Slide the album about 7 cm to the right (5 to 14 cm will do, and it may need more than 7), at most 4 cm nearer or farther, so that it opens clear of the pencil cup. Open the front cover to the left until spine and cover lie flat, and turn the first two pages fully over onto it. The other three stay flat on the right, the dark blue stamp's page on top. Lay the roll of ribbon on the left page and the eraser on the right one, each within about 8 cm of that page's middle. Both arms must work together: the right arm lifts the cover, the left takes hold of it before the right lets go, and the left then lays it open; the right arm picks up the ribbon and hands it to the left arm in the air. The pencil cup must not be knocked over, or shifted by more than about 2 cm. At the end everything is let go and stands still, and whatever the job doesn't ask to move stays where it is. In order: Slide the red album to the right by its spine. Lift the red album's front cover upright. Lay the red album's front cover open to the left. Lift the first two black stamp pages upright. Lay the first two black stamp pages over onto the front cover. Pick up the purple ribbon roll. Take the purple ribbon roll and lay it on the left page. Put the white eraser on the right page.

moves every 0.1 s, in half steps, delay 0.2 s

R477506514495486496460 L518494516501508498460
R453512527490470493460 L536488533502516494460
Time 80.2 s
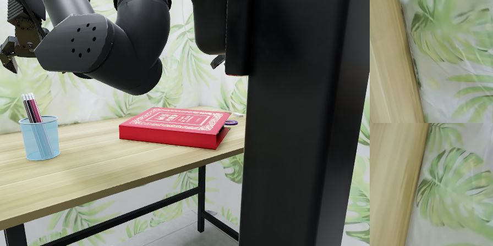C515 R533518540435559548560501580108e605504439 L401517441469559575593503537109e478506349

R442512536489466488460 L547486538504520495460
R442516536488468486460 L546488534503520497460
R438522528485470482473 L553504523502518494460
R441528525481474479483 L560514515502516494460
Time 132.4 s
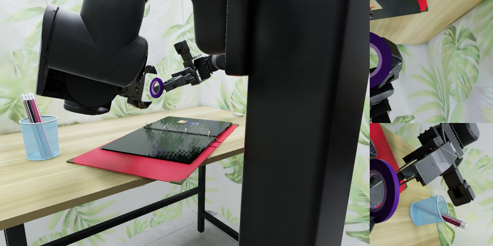C515 R477533478438527427432527568068e586464518 L475530481534513593519402507092e473503343

R500500500500500500490 L508500509
L510502507
R500500500500500500504 L510502507
L504500506
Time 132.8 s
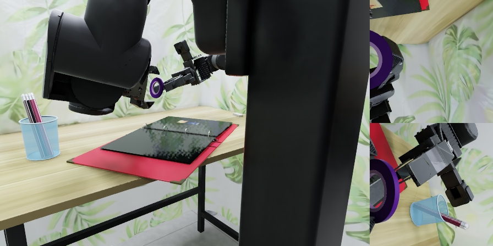C515 R477533478438527427432527568068e586464518 L477530482534513593519402507092e474503345

R500500500500500500490 L501498503500498500469
L500500500500498500469
R500500500500500500504 L503500499501500498474
L503498499501502498490
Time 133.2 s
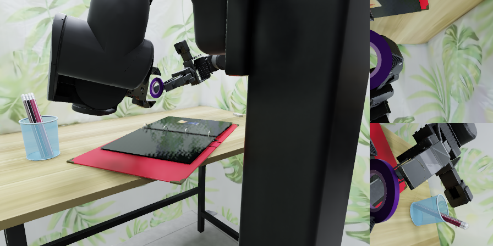C515 R477533478438527427432527568068e586464518 L477530483533514593520402507079e475504345

R500500500500500500490 L503498499501502498491
L503498499500500500491
R500500500500500500504 L503498499500500500491
hold
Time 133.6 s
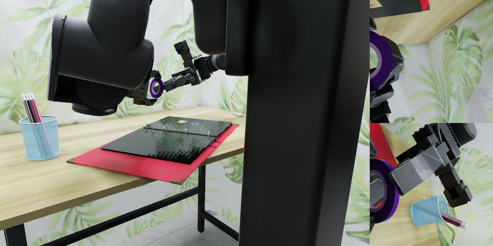C515 R477533478438527427432527568068e587464518 L478531483533514593519402507070e475504345

R500500500500500500490
hold
R500500500500500500504
R500500500500500500514
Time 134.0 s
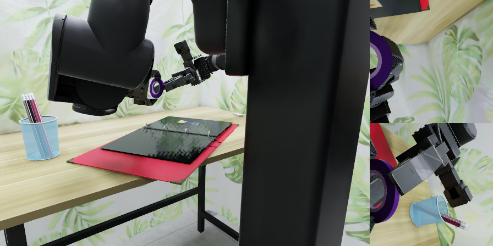C515 R477533478438527427432527568068e587464518 L478531483533514593519402507070e475504345

R500500500500500500507
hold
L496504501
L496504501
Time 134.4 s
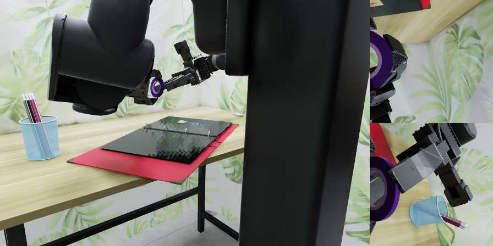C515 R477533478438527427432527568075e587464518 L478530483534513593519402507070e475504345

L497502501
R500500500500500500513
R500500500500500500513
R500500500500500500510
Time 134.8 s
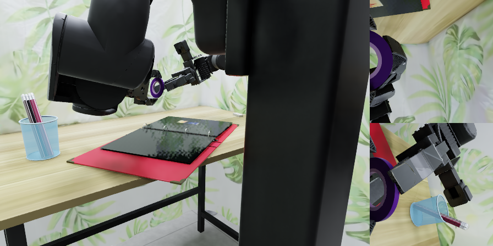C515 R477533478438527427432527568076e587464518 L478530483534513593519402507070e475504345

hold
hold
hold
hold
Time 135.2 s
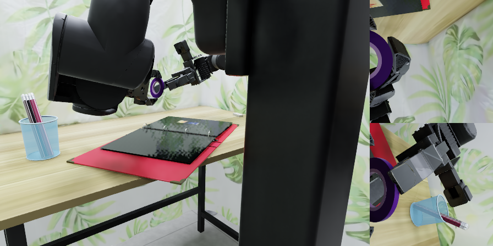C515 R477533478438527427432527568087e587464518 L478530483534513593519402507070e474503345

R518506523501500498496 L478494478
R538512546 L457490459499500502490
R506510559506502483467 L464500455491504514490
R468504553509502471469 L488506460486508523490
R452482539514500471473 L505504466484510529490
R459482529515502467488 L509510467483510532490
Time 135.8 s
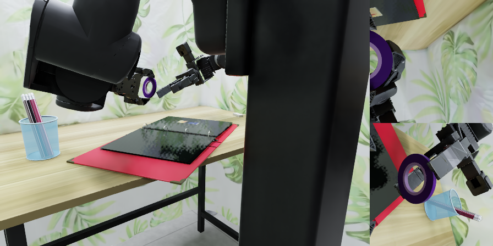C515 R480536486440535428435532569070e587461519 L472530477534519592525404510070e470500340

R481484519515502467495e479462514 L510510468483510532490
R501488511517502468500e486466510 L510512468481510532490
R518494508518504470500 L510512468482510530490
R529494507518504470500 L510514470484510531490e492490491
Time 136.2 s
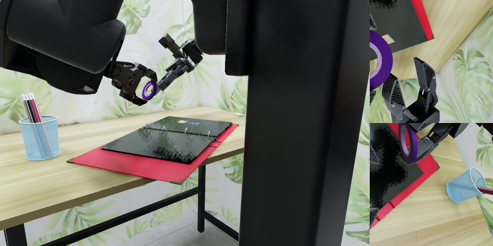C515 R476535492450556434446540574051e581453522 L473532470534538586547414520070e466496336

R541498509521504469500 L510518470483510532490e496494494
R545500510521504469500 L510518470482510530490
R551500512520504471500 L514520469482510530490
R554504515522504469500 L514522471484510531490
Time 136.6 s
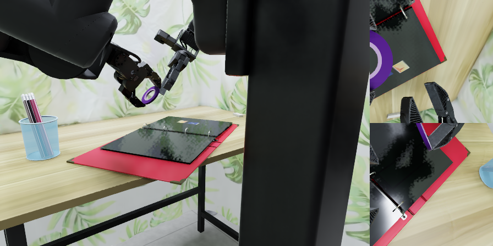C515 R483536494463575444459541582051e580445524 L475536464528556578566430527070e464494334

R557506518522504469500 L516524471484510531490
R560506523522502469500e485490501 L514528471482510530490
R562508528522500471500e487496502 L515528473483512526490
R559508525519500475500 L512530475485512527490
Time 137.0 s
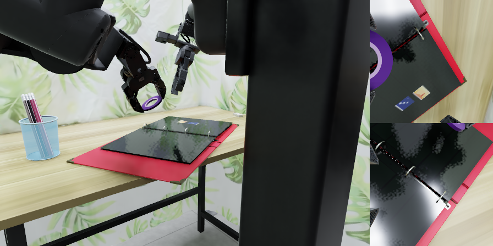C515 R495538499481589459472535589051e577440524 L476542458517572568582451531070e462494335

R541506517512500483500 L509520484489508520490
R539504523514498483500 L513518485491506516490
R553508532517498480500 L508524482489506520490
R553510532514500482500 L512524481490508518490
